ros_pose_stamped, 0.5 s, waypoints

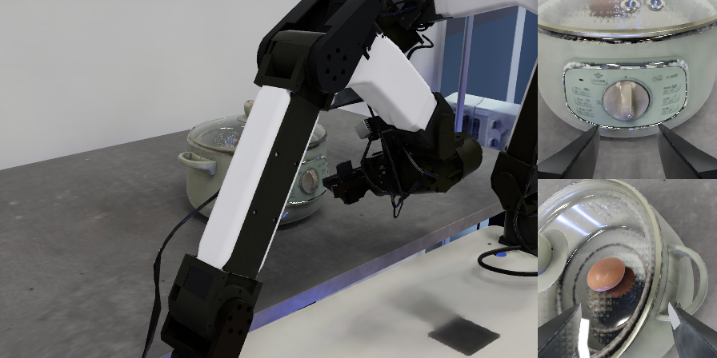R 350 -199 184, 51 54 -67, 21 -83 -51, 55. L 197 -82 103, 94 4 -33, 4 -100 -1, 37. Camera -471 596 457, 73 -59 -35, -63 -78 0
right_pose: {position: {x: 0.3500, y: -0.1988, z: 0.1845}, orientation: {x: -0.913, y: -0.026, z: -0.287, w: 0.290}}
right_gripper: {position: 0.0551}
left_pose: {position: {x: 0.1969, y: -0.0821, z: 0.1030}, orientation: {x: -0.815, y: -0.014, z: -0.580, w: 0.016}}
left_gripper: {position: 0.0366}

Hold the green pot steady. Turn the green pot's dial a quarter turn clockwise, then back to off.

right_pose: {position: {x: 0.3528, y: -0.2484, z: 0.1430}, orientation: {x: -0.805, y: 0.228, z: -0.199, w: 0.510}}
right_gripper: {position: 0.0434}
left_pose: {position: {x: 0.1970, y: -0.0822, z: 0.1028}, orientation: {x: -0.815, y: -0.014, z: -0.579, w: 0.016}}
left_gripper: {position: 0.0358}
